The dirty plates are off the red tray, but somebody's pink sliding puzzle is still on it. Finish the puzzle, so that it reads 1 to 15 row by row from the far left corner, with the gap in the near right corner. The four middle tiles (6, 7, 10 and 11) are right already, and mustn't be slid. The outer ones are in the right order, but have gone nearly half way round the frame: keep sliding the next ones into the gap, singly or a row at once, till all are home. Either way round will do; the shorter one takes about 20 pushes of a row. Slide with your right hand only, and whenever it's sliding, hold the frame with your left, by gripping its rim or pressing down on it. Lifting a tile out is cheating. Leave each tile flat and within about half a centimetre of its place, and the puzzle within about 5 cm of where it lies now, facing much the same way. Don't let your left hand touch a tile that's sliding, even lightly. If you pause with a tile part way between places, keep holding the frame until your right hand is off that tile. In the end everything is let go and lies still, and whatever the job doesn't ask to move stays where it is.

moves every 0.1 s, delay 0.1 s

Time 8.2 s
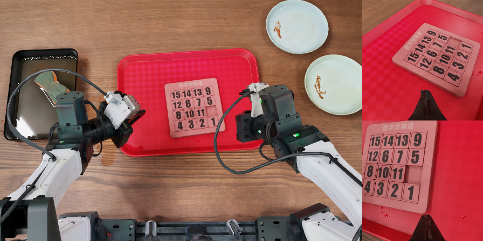C572 R534708317461582542592532524000 L477703318573550546556495417000

R466501519481495510500 L529513515508531505500
R464500517483494509500 L527513515508529504500
R465499512485494509500 L523511514508525502500
R465497509488493508500 L521509514508522501500
R472493508493495507500 L515500512508515499500
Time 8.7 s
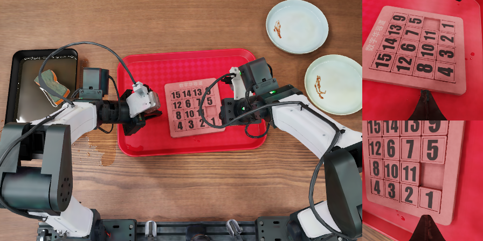C572 R524714321455588512589543517000 L486714321579559516525492404000

R480490508498497506500 L511494510508510497500
R486489508501498505500 L508490508507506496500
R488489507502499504500 L507490507506505496500
R489490508502499503500 L507490506504504496500
R490490508502499503500 L507490506504503496500
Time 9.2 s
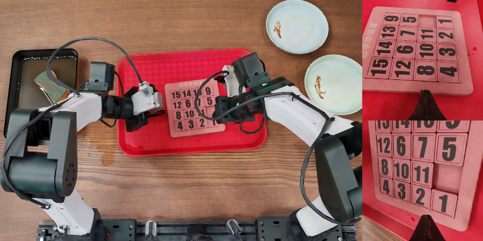C572 R521715321452587506587547518000 L487716323579560511517496402000

R492492506 L506492505503503496500
R495496503 L504495502502502498500
R497499501 L502497502
hold
hold
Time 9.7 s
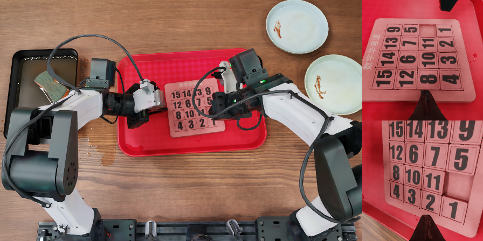C572 R519713322450586507585548519000 L489714324581557511514499401000

hold
R502500497496500495500 L501503502
R504501493492500489500 L502506502
R506504491489499482500 L502510504500498500500
R509508491487499477500 L501514505
R511513491487499474500 L502517503497497500500
